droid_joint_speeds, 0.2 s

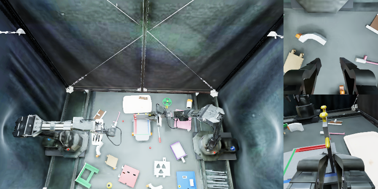R joints -40 19 44 -50 -52 29, 180 -36 84, -1 94 -33, 99 -4 -12, 7. L joints 5 -25 38 0 77 5, 24 266 168, 0 1 -100, 100 -1 0, 34. Camera -212 12 1254, 44 -1 -90, 2 -100 2

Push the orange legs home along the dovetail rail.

[0.12, -0.06, 0.10, 0.32, 0.02, -0.16, 1.00, 0.00, -0.01, 0.01, 0.00, 0.00, 0.00, 0.46]
